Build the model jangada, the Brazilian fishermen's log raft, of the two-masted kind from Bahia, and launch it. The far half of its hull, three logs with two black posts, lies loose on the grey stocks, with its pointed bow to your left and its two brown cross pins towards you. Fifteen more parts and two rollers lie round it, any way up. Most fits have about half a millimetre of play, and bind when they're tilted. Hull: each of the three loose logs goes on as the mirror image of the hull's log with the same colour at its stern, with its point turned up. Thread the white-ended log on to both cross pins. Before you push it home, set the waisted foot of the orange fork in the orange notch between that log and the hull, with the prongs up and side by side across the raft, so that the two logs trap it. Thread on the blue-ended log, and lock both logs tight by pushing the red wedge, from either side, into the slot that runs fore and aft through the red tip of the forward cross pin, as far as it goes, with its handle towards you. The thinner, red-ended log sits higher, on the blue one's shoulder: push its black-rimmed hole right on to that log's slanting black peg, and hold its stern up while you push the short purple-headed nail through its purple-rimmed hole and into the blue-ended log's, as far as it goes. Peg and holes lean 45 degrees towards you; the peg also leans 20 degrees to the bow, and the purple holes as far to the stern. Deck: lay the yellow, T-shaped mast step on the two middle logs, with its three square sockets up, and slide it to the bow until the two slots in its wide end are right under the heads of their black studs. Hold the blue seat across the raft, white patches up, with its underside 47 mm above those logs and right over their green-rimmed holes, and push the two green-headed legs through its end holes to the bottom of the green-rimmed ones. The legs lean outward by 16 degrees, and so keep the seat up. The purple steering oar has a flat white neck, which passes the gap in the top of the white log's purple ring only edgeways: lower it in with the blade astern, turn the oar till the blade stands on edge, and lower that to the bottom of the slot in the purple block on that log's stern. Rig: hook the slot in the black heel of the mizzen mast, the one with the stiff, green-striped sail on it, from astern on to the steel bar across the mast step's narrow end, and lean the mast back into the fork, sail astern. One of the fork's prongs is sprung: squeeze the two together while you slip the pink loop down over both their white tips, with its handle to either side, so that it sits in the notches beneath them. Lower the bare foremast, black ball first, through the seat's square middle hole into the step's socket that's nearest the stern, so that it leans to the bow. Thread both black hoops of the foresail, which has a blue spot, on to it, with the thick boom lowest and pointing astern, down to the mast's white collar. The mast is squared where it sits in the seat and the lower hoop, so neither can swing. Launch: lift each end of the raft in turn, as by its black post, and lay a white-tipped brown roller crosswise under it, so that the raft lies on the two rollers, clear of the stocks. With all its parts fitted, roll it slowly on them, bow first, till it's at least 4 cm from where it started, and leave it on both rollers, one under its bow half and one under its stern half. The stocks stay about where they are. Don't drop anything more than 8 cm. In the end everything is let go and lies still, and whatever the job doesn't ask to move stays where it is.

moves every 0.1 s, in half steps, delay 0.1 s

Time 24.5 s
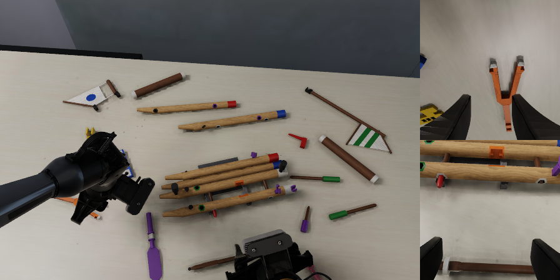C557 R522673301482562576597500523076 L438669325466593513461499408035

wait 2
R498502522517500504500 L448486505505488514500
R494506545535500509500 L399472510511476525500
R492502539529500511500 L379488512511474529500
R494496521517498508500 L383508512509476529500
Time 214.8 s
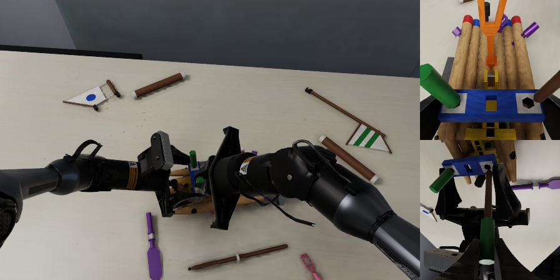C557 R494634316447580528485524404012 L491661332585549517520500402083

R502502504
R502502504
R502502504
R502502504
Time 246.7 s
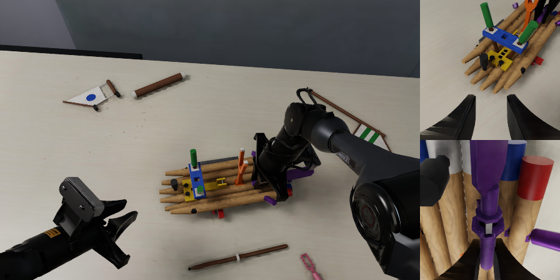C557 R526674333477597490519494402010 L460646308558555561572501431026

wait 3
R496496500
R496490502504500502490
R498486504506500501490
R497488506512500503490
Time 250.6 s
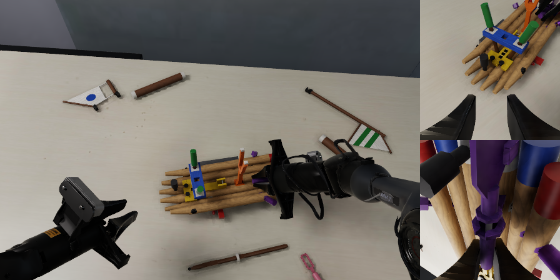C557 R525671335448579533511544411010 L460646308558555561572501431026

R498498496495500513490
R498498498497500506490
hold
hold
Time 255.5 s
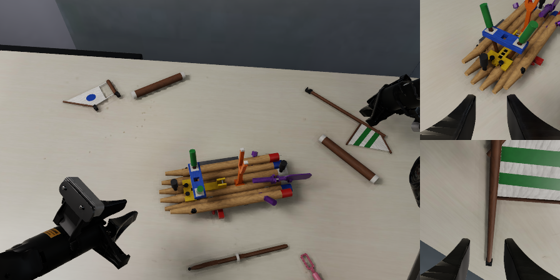C557 R600670386478590538432514428029 L460646308558555561572501431026

R490546519
R492546519
R496534517
R498524516
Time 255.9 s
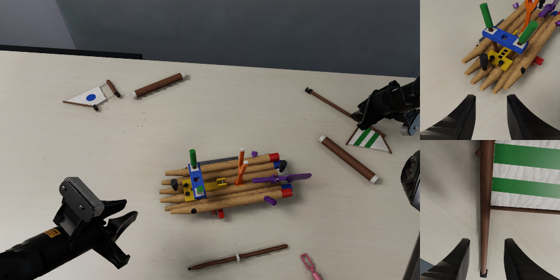C557 R598678388476590536433512427029 L460646308558555561572501431026

R500518516
R500516516
R497516514
R497514512
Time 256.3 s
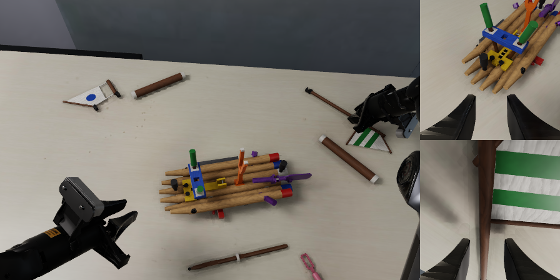C557 R598682389476590537433512427029 L460646308558555561572501431026

R499508512
R503504506502502500500
R508504499500502500500
R508504497
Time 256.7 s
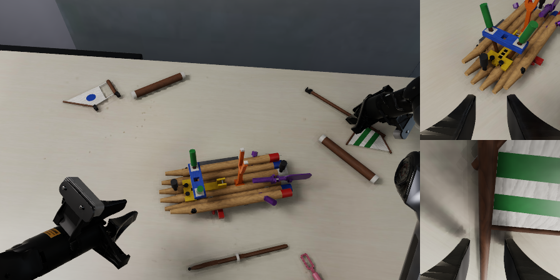C557 R598683390476590537433512427029 L460646308558555561572501431026

R508504497
R508504499
R508504499
R508504499
R508504497
R506504497
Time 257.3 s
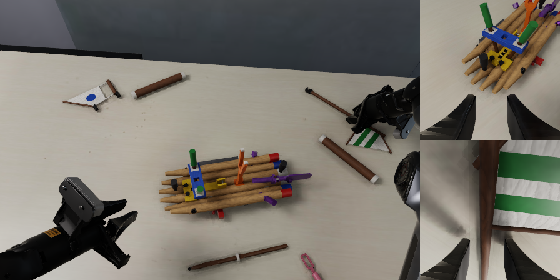C557 R598683390476590537433513427029 L460646308558555561572501431026

R506504497498502500471
R506504497498502500471
R504502498498502500485
R500500498500500500493
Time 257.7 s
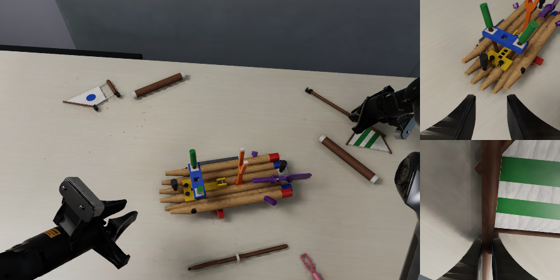C557 R598683390476590537432512427008 L460646308558555561572501431026

R500500498500500500493
R500502498500500500493
hold
hold
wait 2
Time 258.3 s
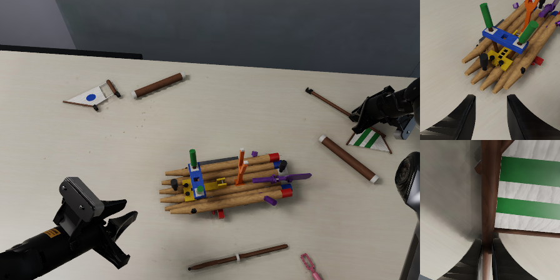C557 R599683390476590538432512428008 L460646308558555561572501431026

hold
R500502500498500500514
R500500500498500500506
hold
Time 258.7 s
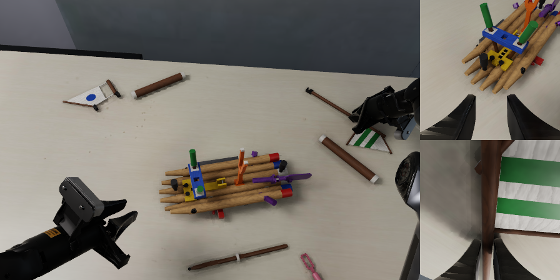C557 R599683390477590538432513428017 L460646308558555561572501431026

hold
hold
hold
hold
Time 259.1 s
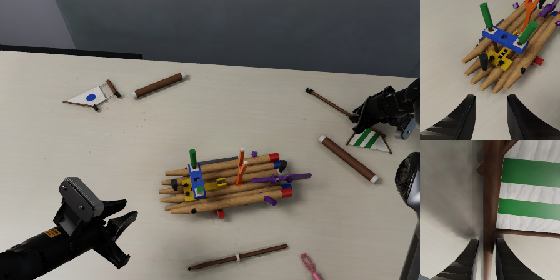C557 R599683390476590537432512428014 L460646308558555561572501431026

R498502500
R496502498
R498504498
R496504496
R496504496498498502486
R496504496498498502486
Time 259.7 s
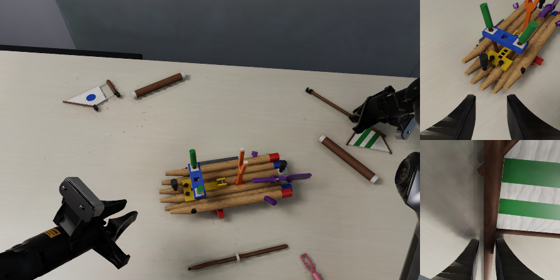C557 R599683390476590537432512428008 L460646308558555561572501431026

R496502498498498502493
R498502500500500500493
R498502500500500500493
hold
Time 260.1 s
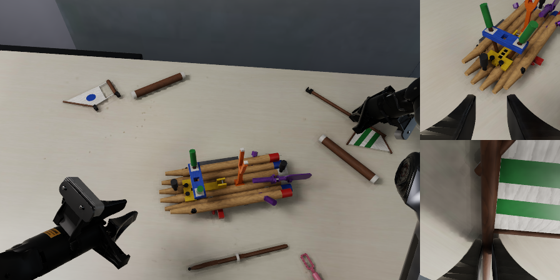C557 R599683390476590537432512428008 L460646308558555561572501431026

R498504496
R498502496
R498502498
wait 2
R504490502502500498493
R508476501504498496493
R506454499
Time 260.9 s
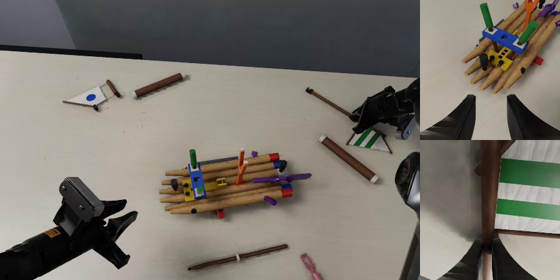C557 R599683390476590537432512428008 L460646308558555561572501431026

R506432499
R500418476504498500493
R496408456506498503493
R495422430507498505493
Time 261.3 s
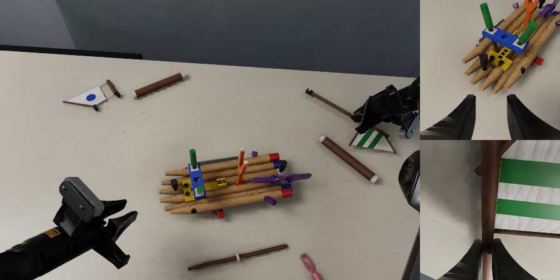C557 R597677383475591533434508425008 L460646308558555561572501431026

R496438418511498505493
R497458406510500503493
R496468400512500501493
R495476392514502499493
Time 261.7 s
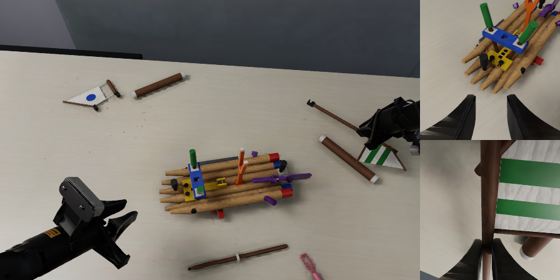C557 R595673368470590531436505424008 L460646308558555561572501431026

R495482386514504497493
R496492382513506493493
R496502380511508491493
R499514390509510489493
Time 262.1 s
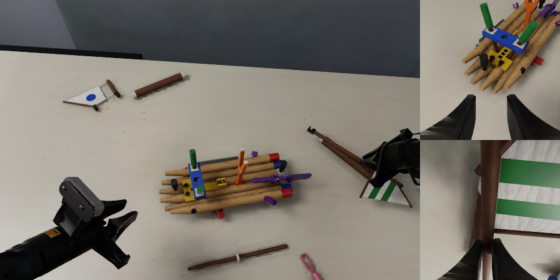C557 R591674342470589533435506424008 L460646308558555561572501431026

R502524399507510487493
R508538441507508489493
R514550477505506491493
R517530504507504493493
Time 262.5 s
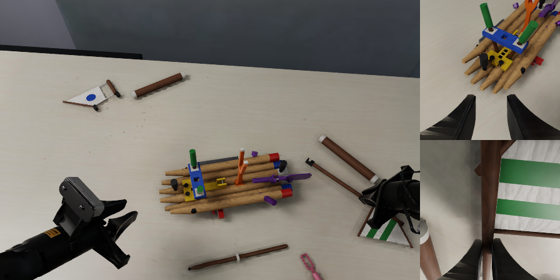C557 R588682327473590534434508426008 L460646308558555561572501431026

R517514510506504495493
R517500512506504495493
R513500509502504496493
R513500509
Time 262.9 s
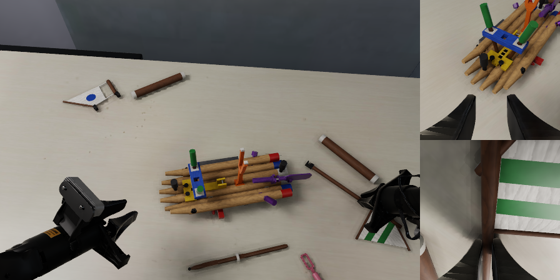C557 R589683327474590536434510426008 L460646308558555561572501431026

R513500509
R511500507
R509500507
R509500505
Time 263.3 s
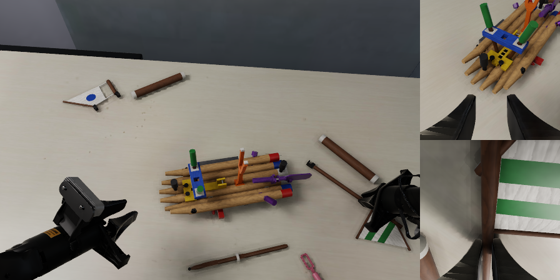C557 R590683328475590536433510427008 L460646308558555561572501431026

R507500505
R504500504
hold
hold
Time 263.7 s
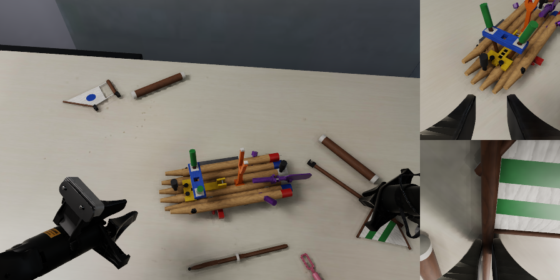C557 R590683328475590536433511427008 L460646308558555561572501431026

hold
R502500500500500500516
R502500500500500500516
R500500500500500500512
R493500495
R493502495
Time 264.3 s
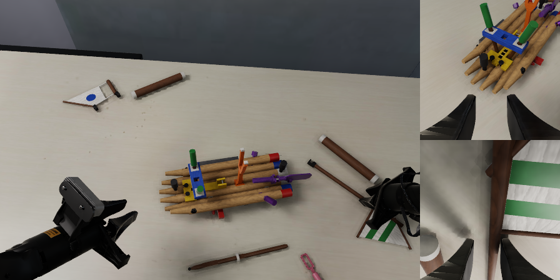C557 R592683329477590537432513428022 L460646308558555561572501431026

R493502495
R493502495
R493502495
R495502494
R495502494
R495502494
R498502496
R498502496
R498500496
R494490501500496500508
